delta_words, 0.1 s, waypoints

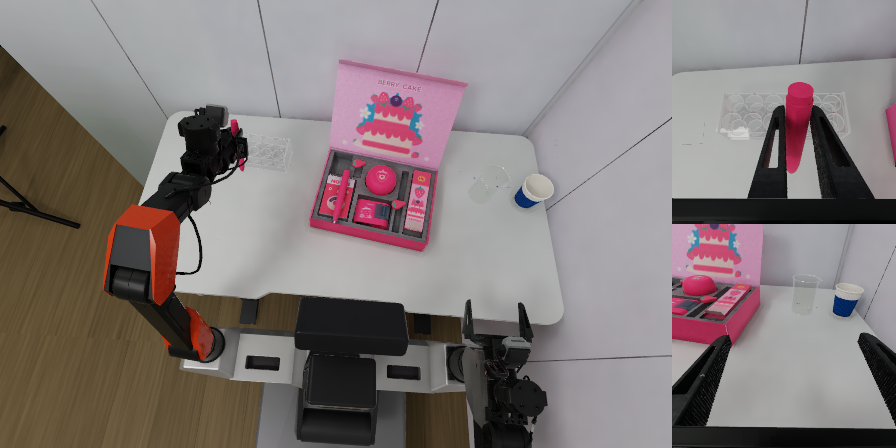R 355 758 126, 7 -4 100, 99 -8 -7, 100. L -231 697 528, 11 41 91, 99 2 -13, 18. Camera 907, 2 92 39, 100 -2 0

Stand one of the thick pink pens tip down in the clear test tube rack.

L left 15 up 5 away 30 tipaway 10 ccw 1 tipright 2 close 13
